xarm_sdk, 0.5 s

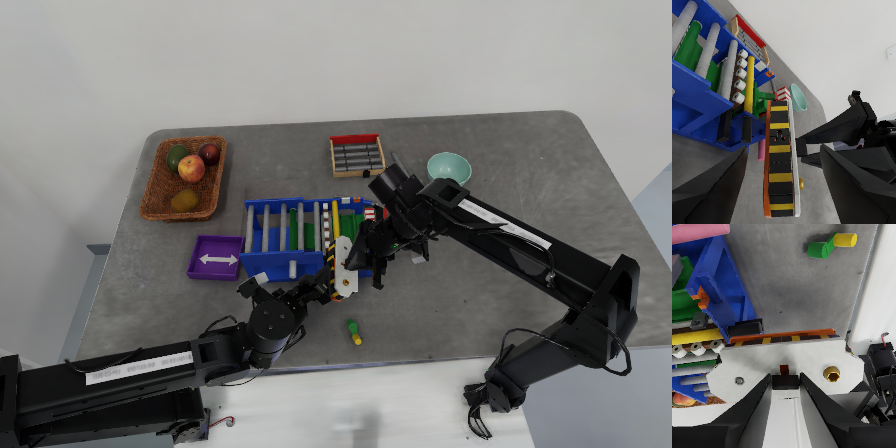R 231 -28 203, 6 56 -83, -98 18 5, 21. L 200 41 210, 81 -50 -30, -8 -59 80, 55. Camera -134 23 865, 57 -4 -82, -8 -100 -1
right.set_servo_cartesian([231.1, -28.2, 202.6, 176.4, 33.9, -102.2])
right.set_gripper_position(210)
left.set_servo_cartesian([199.7, 40.9, 210.4, 110.4, -31.4, 47.3])
left.set_gripper_position(538)

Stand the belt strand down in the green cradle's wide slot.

right.set_servo_cartesian([231.1, -28.9, 203.9, 173.0, 34.8, -107.4])
right.set_gripper_position(0)
left.set_servo_cartesian([204.6, 42.5, 211.6, 112.5, -29.9, 42.8])
left.set_gripper_position(540)
